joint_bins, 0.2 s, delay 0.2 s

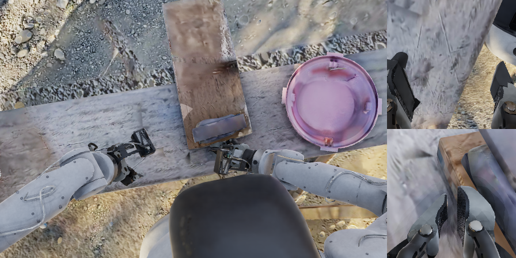R joints -59 -35 11 -104 -69 -1 -1, 308 -46 32, 41 78 -48, 91 -33 24, 9. L joints -2 -18 21 -127 24 -10 -47, 291 193 141, 12 -32 -94, -93 -35 0, 75. Camera 184 35 1247, 16 -2 -99, -15 -99 0

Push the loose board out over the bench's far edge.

130 126 129 131 129 126 128 22 128 128 128 128 128 128 128 161
